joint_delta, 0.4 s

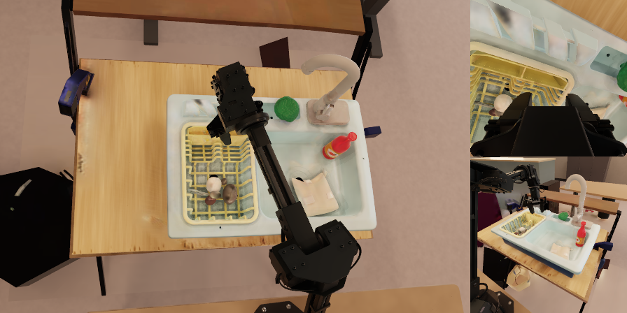R joints 17 30 -30 -11 103 -6, 377 83 123, -19 -25 -95, 38 -91 16, 36. Camera 158 244 775, 25 -22 -94, -10 -97 20

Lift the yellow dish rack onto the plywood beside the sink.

R510428596559413624499
